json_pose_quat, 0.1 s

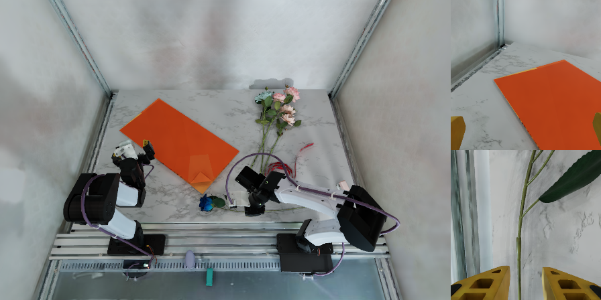R 124 -103 57, 0 22 -97, 100 2 1, 23. L 353 353 124, 94 30 -16, 32 -94 13, 93. Camera -162 -8 967, 51 -1 -86, -1 -100 1
{"right": {"position": [0.124, -0.103, 0.057], "rotation": [0.078, -0.694, -0.711, -0.081], "gripper": 0.023}, "left": {"position": [0.353, 0.353, 0.124], "rotation": [0.060, -0.742, -0.166, -0.647], "gripper": 0.093}}

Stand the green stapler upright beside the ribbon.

{"right": {"position": [0.102, -0.097, 0.093], "rotation": [0.066, -0.743, -0.663, -0.064], "gripper": 0.024}}
